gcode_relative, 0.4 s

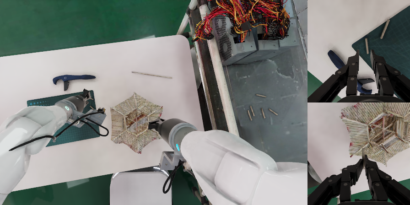R 433 -63 229, 13 13 -98, 8 99 14, 4. L 525 229 63, 24 0 -97, -84 50 -21, 20. Camera 452 1 865, 7 -7 -100, -1 -100 7

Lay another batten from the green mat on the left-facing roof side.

T1 G91 G1 X-1.0 Y13.7 Z-27.1 A0.4 B-0.7 C3.6 S1.1
T2 G91 G1 X4.9 Y5.1 Z-21.3 A-0.9 B-0.9 C5.5 S20.1
